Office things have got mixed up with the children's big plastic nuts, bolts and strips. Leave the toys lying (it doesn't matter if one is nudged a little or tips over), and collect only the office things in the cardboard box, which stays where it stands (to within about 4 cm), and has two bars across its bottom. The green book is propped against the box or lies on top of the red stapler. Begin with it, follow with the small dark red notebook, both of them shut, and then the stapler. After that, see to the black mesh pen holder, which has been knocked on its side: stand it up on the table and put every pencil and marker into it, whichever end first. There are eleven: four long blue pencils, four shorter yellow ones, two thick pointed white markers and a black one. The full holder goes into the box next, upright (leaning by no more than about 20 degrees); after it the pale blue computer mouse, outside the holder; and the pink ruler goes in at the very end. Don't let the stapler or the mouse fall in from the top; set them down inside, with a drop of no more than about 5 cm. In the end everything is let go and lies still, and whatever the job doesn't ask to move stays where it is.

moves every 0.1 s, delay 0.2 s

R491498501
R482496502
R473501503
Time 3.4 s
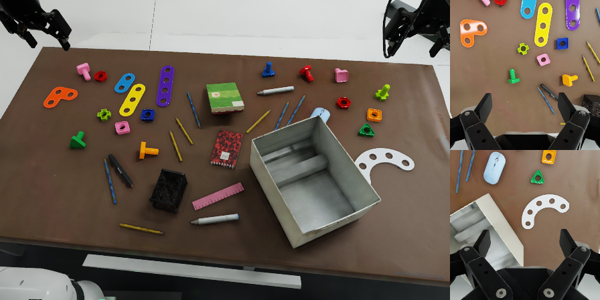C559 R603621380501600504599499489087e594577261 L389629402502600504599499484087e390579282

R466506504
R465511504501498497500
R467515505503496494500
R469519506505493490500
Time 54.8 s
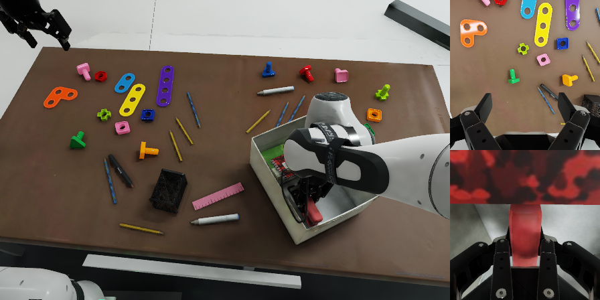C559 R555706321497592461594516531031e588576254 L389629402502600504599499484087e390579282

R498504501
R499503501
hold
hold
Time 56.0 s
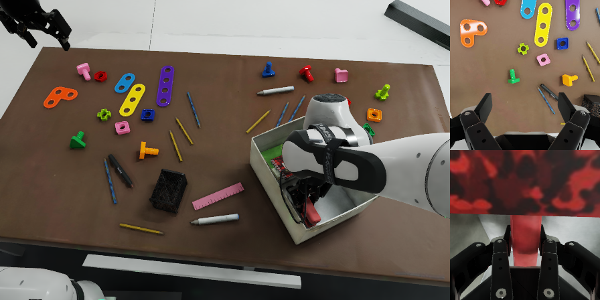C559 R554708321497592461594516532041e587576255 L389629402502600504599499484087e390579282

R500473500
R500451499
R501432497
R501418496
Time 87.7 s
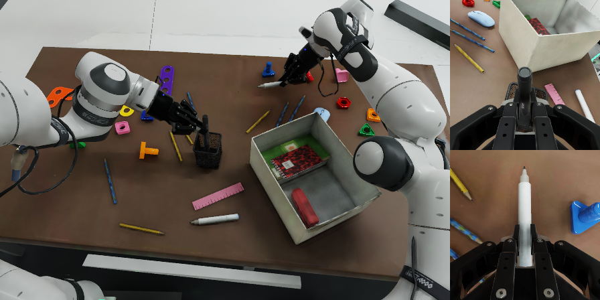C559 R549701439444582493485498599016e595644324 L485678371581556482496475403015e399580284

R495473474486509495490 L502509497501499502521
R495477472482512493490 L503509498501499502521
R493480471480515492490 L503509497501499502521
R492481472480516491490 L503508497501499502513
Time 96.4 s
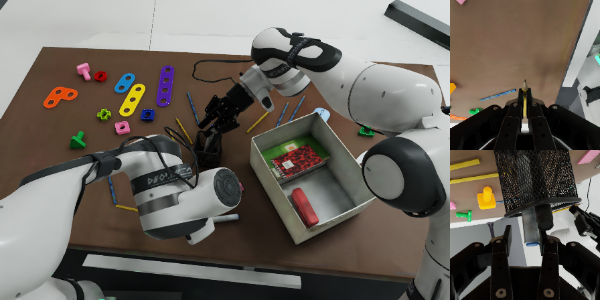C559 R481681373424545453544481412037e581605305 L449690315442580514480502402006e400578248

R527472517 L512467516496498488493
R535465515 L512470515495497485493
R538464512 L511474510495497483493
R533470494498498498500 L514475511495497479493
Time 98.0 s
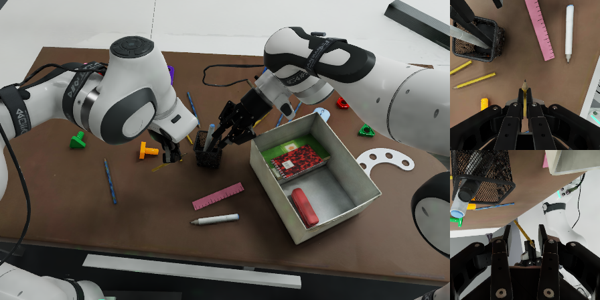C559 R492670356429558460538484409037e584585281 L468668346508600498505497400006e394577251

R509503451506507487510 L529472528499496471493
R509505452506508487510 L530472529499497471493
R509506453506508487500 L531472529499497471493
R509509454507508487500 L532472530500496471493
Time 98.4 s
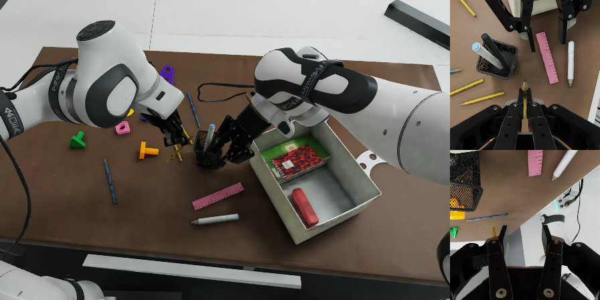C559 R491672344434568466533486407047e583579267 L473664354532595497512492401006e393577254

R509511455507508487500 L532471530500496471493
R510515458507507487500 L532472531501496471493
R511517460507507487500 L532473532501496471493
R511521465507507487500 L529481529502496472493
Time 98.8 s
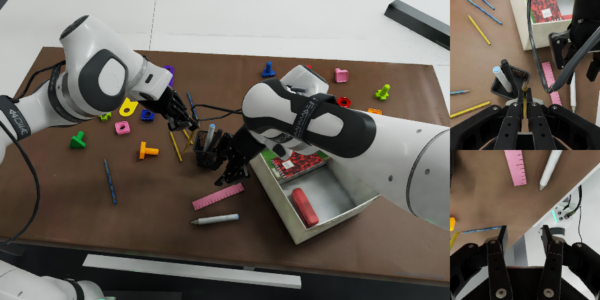C559 R491676332441576474528488405047e583576254 L479660363555584497517485403006e394577260

R512525469507508487500 L526489526502495473493
R512528474508507487500 L520490517503497480493
R512531478508507487500 L515488509504499487493
R512533483508506487500 L511482503505500492494
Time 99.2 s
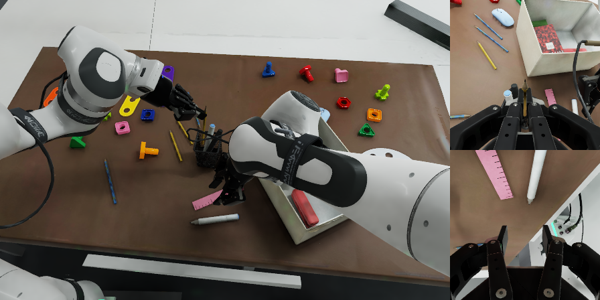C559 R490683322447583481522491403047e582576245 L485660371573569498519477404006e395577267

R512534488508506487500 L510476501505500493493
R513535493508506486500 L510474501506500493493
R511534497507505487500 L509475501505500493493
R508527499505504489500 L507479499505500494493
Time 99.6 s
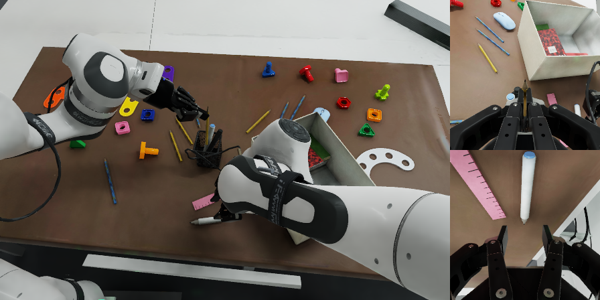C559 R491694317455588489516496401047e581576243 L486662373575566498519476405006e396577270

R506524501503502493500 L503485498503500496493
R505521504502501495500 L500491497502500498494
R505520505501501496500 L498498497
R504519504501501496500 L498502497
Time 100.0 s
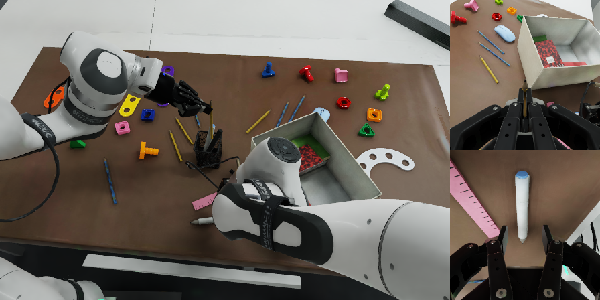C559 R492701315461592494513499401047e579576244 L489657374578562501518479404006e395577269

R503516503501500497500 L498505497
R503514502501500497500 L498505497
R503511502501499497500 L499503498
R503509502501499497500
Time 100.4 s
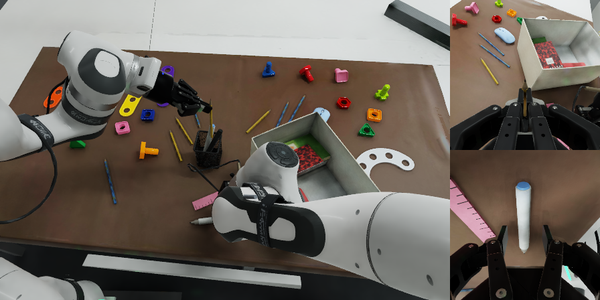C559 R493706316462592495511499401047e578576249 L489656373579562501518479404006e394577268

R503508503502499497500
R503508503502499497500
R503508502502499497500
R504507502502499497500
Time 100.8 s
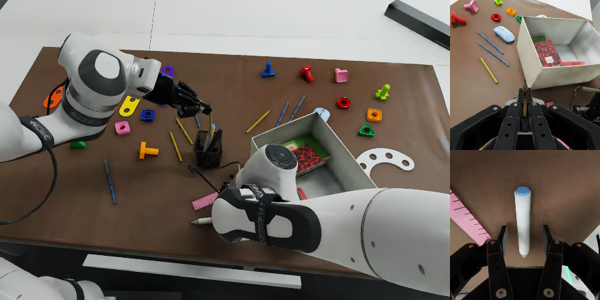C559 R492708316462592494511498401047e578577251 L488657373579562501518479404006e394577268

R504505502501499497500
R504503502501499497500
R503502502502498497500
R503502502502499498500
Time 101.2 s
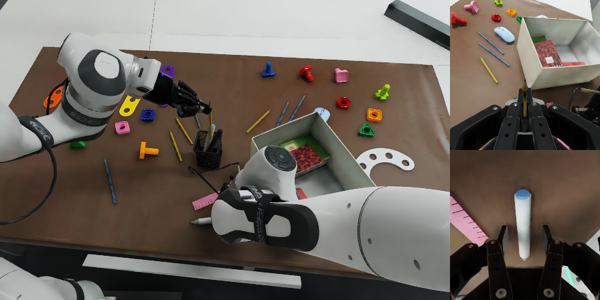C559 R492710316462592495511499401047e578577252 L488656373579562501518479404006e394577268

R503502502
R503502502
R502501501
hold
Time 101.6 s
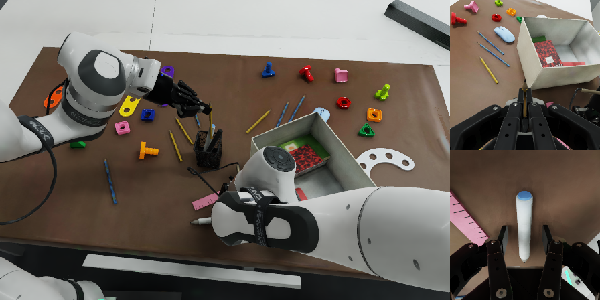C559 R493710316463593495512500401047e578577252 L488657373579562501518479404006e394577268

hold
hold
R500500500500500500460 L500512499
R500500500500500500460 L499523497
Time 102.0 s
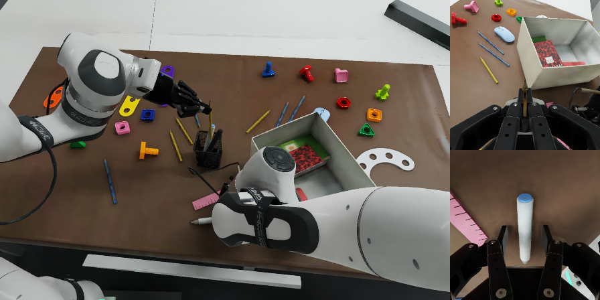C559 R493710317464593496512500401047e577577252 L488657373579562501518479404006e394577268

R500500500500500500460 L500533495
R500500500500500500468 L501538494
R500500500500500500484 L502540494
R500500500500500500485 L503540495
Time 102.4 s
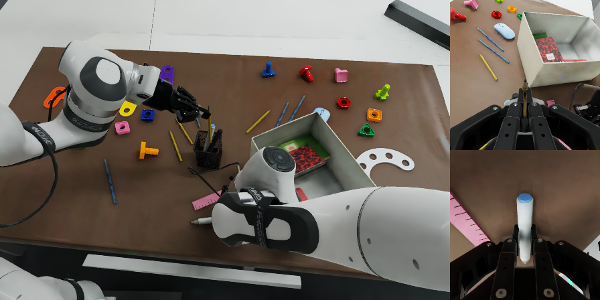C559 R493710317464593496512500401016e577577252 L487662371579562502518479404006e395577268

R500489500500500500485 L504539496
R500479500 L504538497
R500473500503496501490 L504532498
R501469500506491502490 L504527499
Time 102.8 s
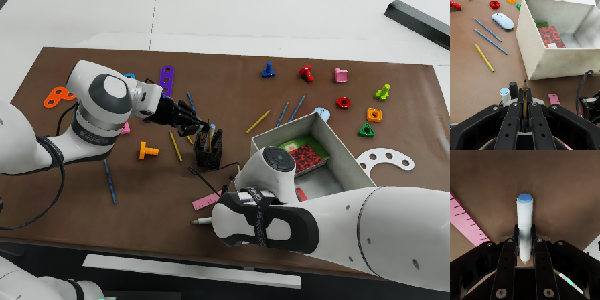C559 R493710317464593496511500401016e578577252 L487672369579562502519479404006e396577270

R502465500511486503490 L505517501
R503463499514481505490 L505510503
R504462498516479506490 L506506504501501500521
R504462497517478507490 L506504504501501500521
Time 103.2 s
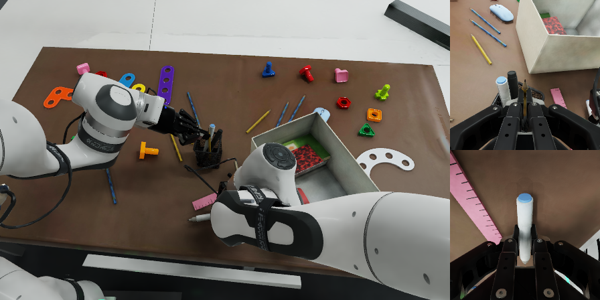C559 R492705318463593499519507402016e578577248 L486679367578562502519479404006e397577272

R503463497517478508490 L506504504500501500521
R502463498517478508490 L506504503500501500511
R501463500518478508490 L497494503
R500463501518479509490 L488483504
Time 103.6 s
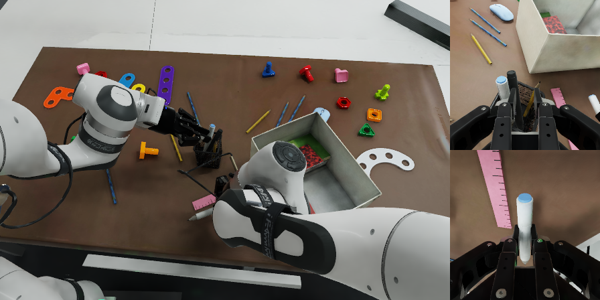C559 R492697320458591506538523411016e580576240 L486680367578562502519479404027e397577273

R499464503518479509490 L484476504496496502500
R499465505518479509490 L480471503493492505500
R498466506518479509490 L477469503487488509500
R497466507518478510490 L476469505485485511500
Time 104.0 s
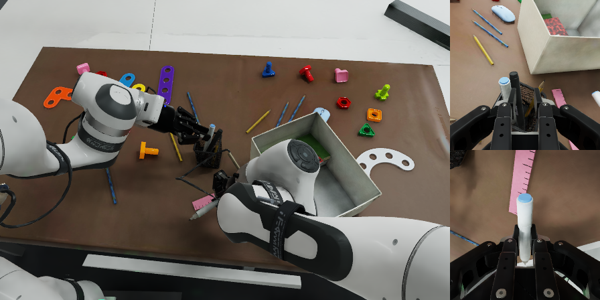C559 R492690323452587511554539426016e583576236 L485678368578562503521478405027e397577272

R496467508518478510490 L472475510483483512500
R494466510519478510490 L469482515483482513500
R491466511518478511490 L466490517482481514500
R489466512518478511490 L466494518481481514500
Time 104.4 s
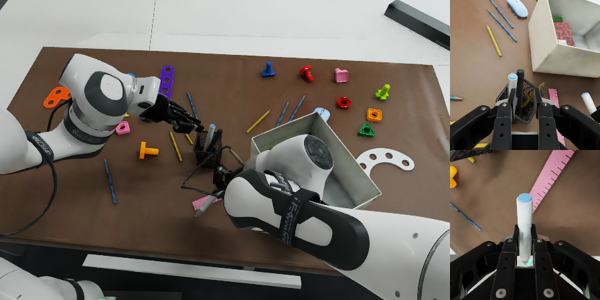C559 R492684327445582514566553447016e585576235 L480671371572570505537468413027e394577267

R488467513518478511490 L466495518481481514500
R487468513517478512490 L466497520481481514500
R485470514516477512490 L466501521481481514500
R484472515516477512490 L466504523480481515500
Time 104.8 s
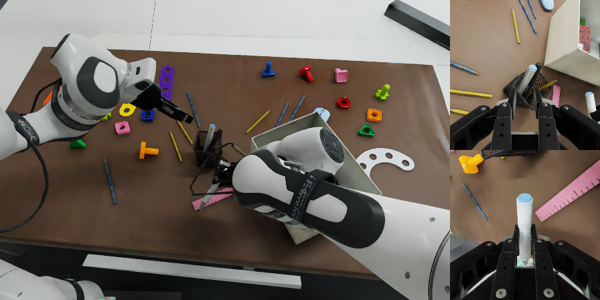C559 R492679332438576517571564473016e587575236 L472668376562578506557460428027e394577267

R483474517516477512490 L466510523480481515510
R481476519516477512490 L467515524480481515510
R481478521516477512490 L469521522480480515510
R480478522516477512490 L471525520480480516500
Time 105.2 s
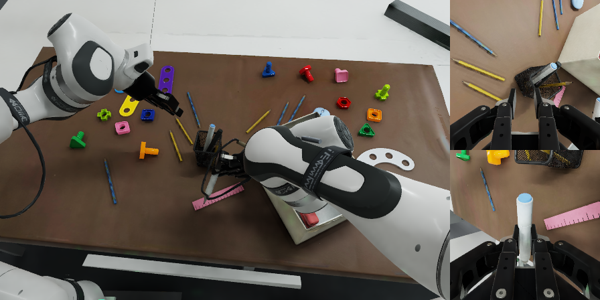C559 R491673337430570515571571500016e588575238 L464669381552586502573457447032e395577271

R481478524516477512490 L474529517480480516500
R481478525516477513490 L476530515480480516500
R482477526516477513490 L478532513480480516500
R482477527517478513490 L479533512480480517500
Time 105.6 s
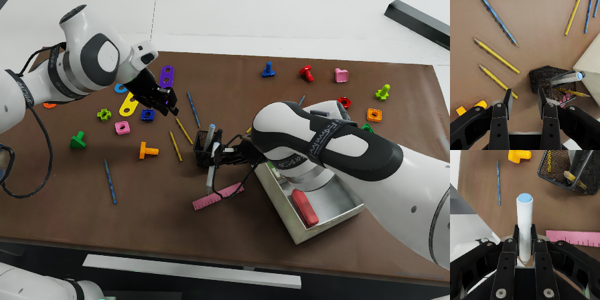C559 R489671342424565509564572526016e586575245 L459676385542591495586459470037e397579280

R482477527517478513490 L480533510480480517500
R482477526518477513490 L481533510480480517500
R483478526518477512490 L482533509480480517500
R484478526518477512490 L483534508481480518500
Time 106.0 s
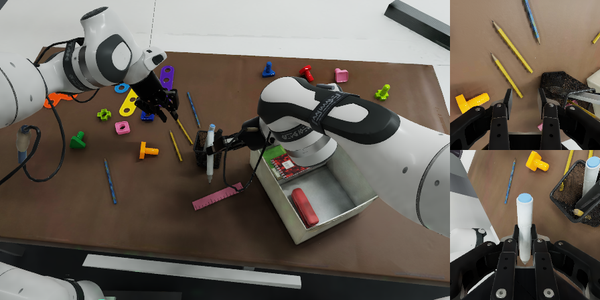C559 R487668349419558502551570550016e585576253 L457686387532593485594467494037e400582290

R486479526518476511490 L484534507481480518500
R486480526518476510490 L484534507481480518500
R487481526518476510490 L484531506482481518500
R487482526518476510490 L483530507483482518500
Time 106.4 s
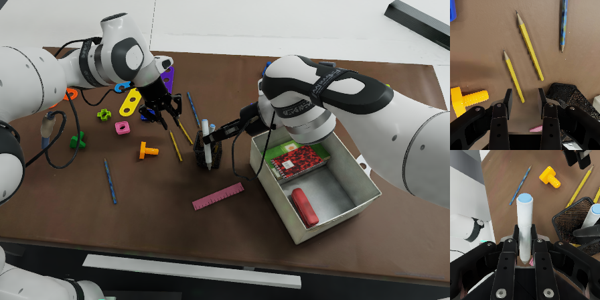C559 R485665356415553494534563570016e583578262 L456696387526593473596479518037e403587301

R487483526519475511490 L483524507488488515500
R487483526519475511490 L483519507493493512500
R488485520514481509490 L483511506496496509500
R489487518512483508490 L482506504497497508500
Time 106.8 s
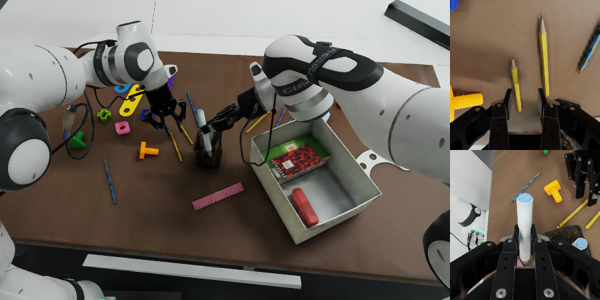C559 R484663363415550484514551585016e581581272 L457705387522590463594492534037e406594309

R489488515512484508490 L481503504498498508500
R490487512512484508490 L481503504499498508500
R492487509510487507490 L482503504499498508500
R493490506509487507490 L482504504499498508500
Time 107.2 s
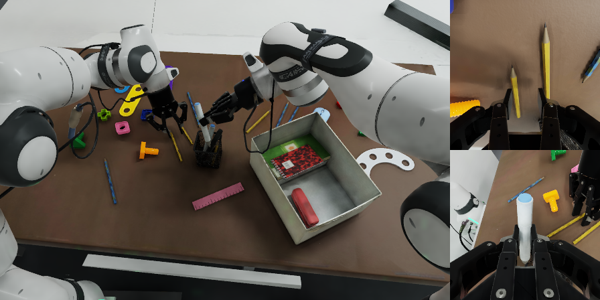C559 R482663369416549478500541591016e580586281 L457708387521590461593493536037e407595312

R494493504509487507490 L482505504499498508500
R494495502509487507490 L482505504499498508500
R494495502508487506490 L482505504499499508500
R494493501506490506490 L482506505499499508500
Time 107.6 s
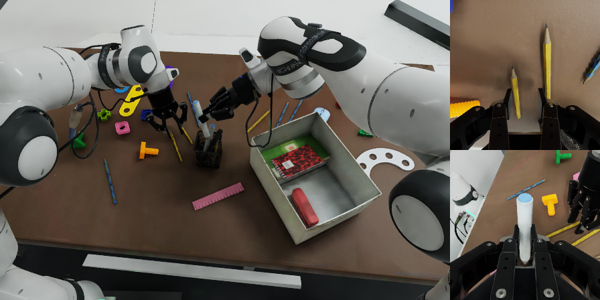C559 R482664372416548474490534593016e579588285 L457708387521590461593493536037e407596312

R494490500505492505490 L482506505500499507500
R495488498504494505490 L482505506500499507500
R496487496503494505490 L482504506500499507500
R496486496503495504490 L482503505500499507500
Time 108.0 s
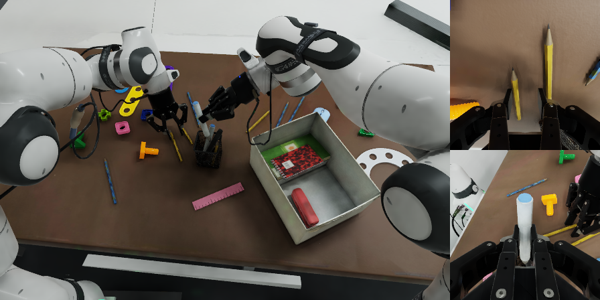C559 R481665373417548471485530594016e578590288 L457709387521589461593494536037e407596312

R496487496502495504490 L482502505500499507500
R496489497502496504490 L482502505500499507500
R497493498501498503490 L485501505500498506500
R499497500 L491500503499499505500
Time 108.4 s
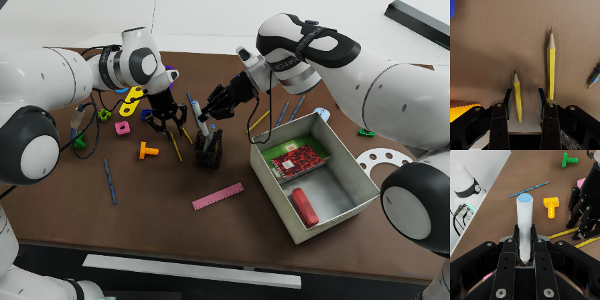C559 R481663372417547469481528594016e578591289 L455710388520590461593495536037e407596313

L496500501499499503500
hold
hold
R498499500
